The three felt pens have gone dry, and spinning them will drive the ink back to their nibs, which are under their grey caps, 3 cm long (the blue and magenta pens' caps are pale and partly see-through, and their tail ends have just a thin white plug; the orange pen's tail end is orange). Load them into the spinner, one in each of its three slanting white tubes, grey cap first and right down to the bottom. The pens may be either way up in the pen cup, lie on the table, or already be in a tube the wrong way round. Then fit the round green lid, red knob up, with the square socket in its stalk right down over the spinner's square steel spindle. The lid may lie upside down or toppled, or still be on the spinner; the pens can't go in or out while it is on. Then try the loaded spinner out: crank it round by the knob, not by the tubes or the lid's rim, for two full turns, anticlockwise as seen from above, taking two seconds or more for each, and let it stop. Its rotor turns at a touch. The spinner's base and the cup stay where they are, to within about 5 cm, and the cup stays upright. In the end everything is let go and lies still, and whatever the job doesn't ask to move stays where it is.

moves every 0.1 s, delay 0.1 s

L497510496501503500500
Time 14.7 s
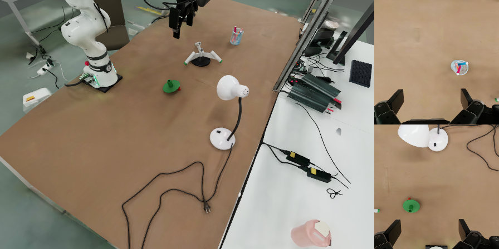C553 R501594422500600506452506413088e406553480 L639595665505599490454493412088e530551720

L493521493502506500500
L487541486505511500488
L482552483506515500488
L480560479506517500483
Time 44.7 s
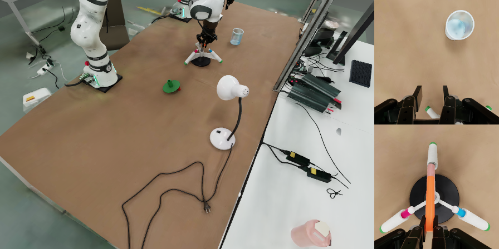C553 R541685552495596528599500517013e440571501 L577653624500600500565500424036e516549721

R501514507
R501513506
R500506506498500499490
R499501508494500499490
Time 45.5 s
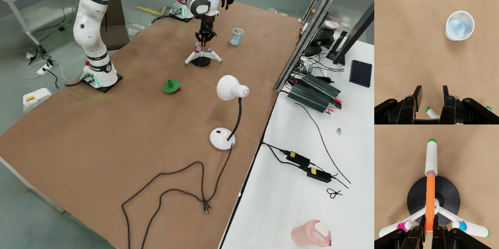C553 R539688562498600509598500518013e441573510 L577653624500600500565500424036e516549721

R498524524
R496523527
R496515522
R499509512
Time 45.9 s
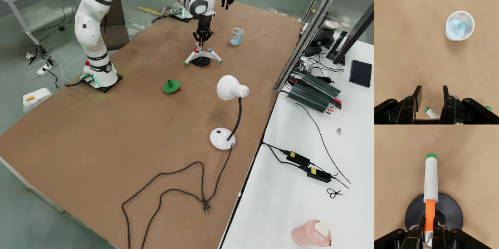C553 R537696573499600507598500518013e443577516 L577653624500600500565500424036e516549721

R502502503500500500518
R501500500500500500518
R500500500500500500518
R500500500500500500509
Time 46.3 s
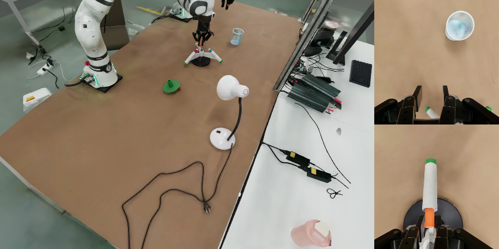C553 R537697575499600507598500518026e444579517 L577653624500600500565500424036e516549721

hold
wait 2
R500490499
R500480499
R495471488500506503500
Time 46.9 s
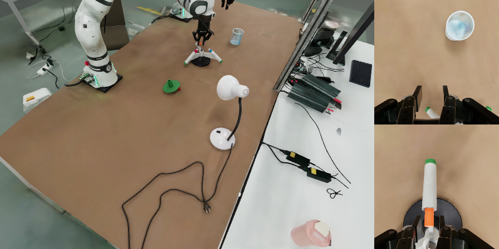C553 R538695575499600507598500518031e443578516 L577653624500600500565500424036e516549721

R489471478500512505500
R482487458499522508504
R476501447498531510500
R473509442497533512507
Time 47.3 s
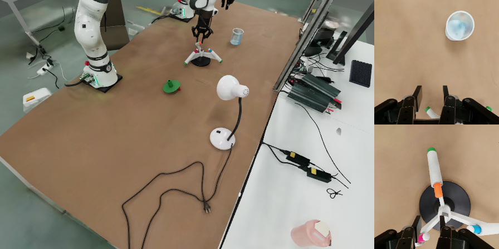C553 R532686563492599507599509491034e438571512 L577653624500600500565500424036e516549721

R474506445497532511500
R474503446496532511507
R474504446494532511500
R474505445493532512506
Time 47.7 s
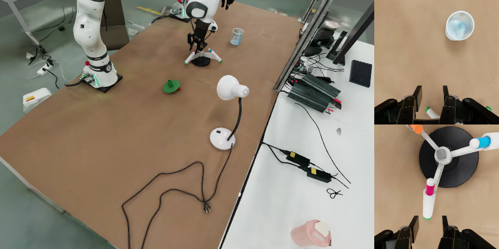C553 R521689538478597508580523444041e434566505 L577653624500600500565500424036e516549721

R475505446492531512500
R474504445491531512506
R474504445490531512500
R475504446488530512507
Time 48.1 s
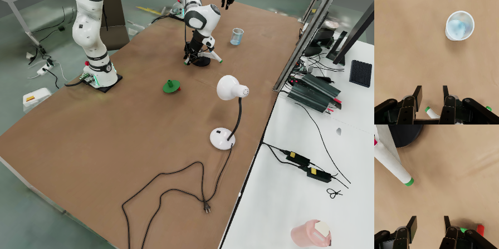C553 R510692514465593509539524411047e433565499 L577653624500600500565500424036e516549721

R476504446487529512500
R477505448487528512506
R477506450487527511500
R480512466490517508500
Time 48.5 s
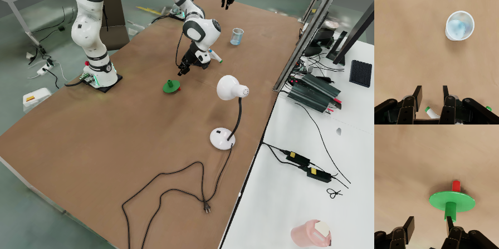C553 R499694491453587511492508401054e434565495 L577653624500600500565500424036e516549721

R482518483494509504500
R487517499497503502500
R491513500
R498504501
